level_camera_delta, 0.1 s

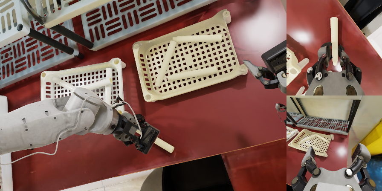R 42 655 204, -45 28 85, 88 -2 48, 120. L -299 839 14, 41 88 -24, -51 0 -86, 19. Camera 857, -35 93 15, 94 35 0

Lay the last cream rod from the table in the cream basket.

L499489500500500500481
